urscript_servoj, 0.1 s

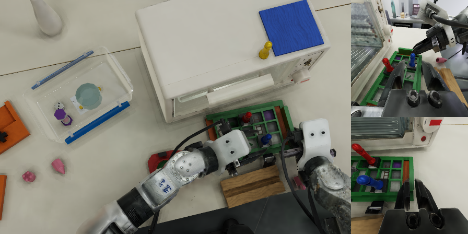R joints 9 -62 -3 -23 73 26 -20, 264 -258 27, 78 0 -63, 0 -100 0, 9. L joints -57 13 -57 13 -34 16 -16, 255 -175 62, 16 -94 -29, -99 -17 0, 31. Camera 142 16 819, 25 -5 -97, -21 -98 0
servoj([0.1532, -1.0878, -0.0507, -0.3980, 1.2812, 0.4585, -0.3406]) # right
rq_move(228) # right
servoj([-0.9916, 0.2239, -0.9915, 0.2197, -0.6012, 0.2714, -0.2798]) # left
rq_move(157) # left

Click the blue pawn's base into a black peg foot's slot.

servoj([0.1520, -1.0841, -0.0518, -0.4003, 1.2822, 0.4599, -0.3481]) # right
rq_move(173) # right
rq_move(155) # left
